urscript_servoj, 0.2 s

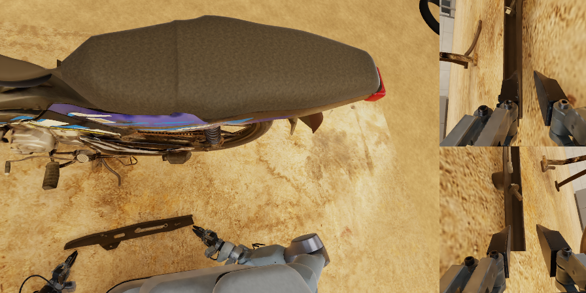R joints -44 43 -83 67 -25 2 59, 224 -155 53, 61 70 -36, 47 4 88, 28. L joints 78 -41 34 -45 43 -20 -67, 174 357 30, 78 -49 -38, -46 -4 -89, 17. Camera 156 205 1407, 32 -35 -88, -12 -94 33
servoj([-0.7634, 0.7508, -1.4516, 1.1762, -0.4425, 0.0415, 1.0370]) # right
rq_move(185) # right
servoj([1.3686, -0.7241, 0.5968, -0.7936, 0.7441, -0.3549, -1.1721]) # left
rq_move(212) # left

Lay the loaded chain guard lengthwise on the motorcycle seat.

servoj([-0.7743, 0.7776, -1.4473, 1.1274, -0.4348, 0.0566, 1.0470]) # right
rq_move(184) # right
rq_move(214) # left
